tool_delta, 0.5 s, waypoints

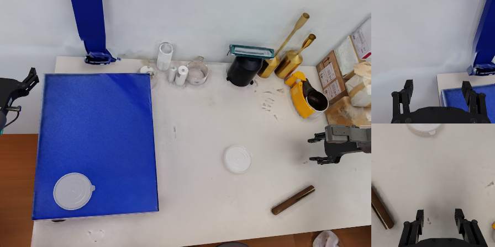R 524 744 274, -41 90 13, -1 -14 99, 46. L -281 639 383, 1 30 96, 100 1 -2, 72. Camera 865, 17 90 40, 98 -19 0

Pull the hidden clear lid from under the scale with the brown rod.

R475440521515491478499
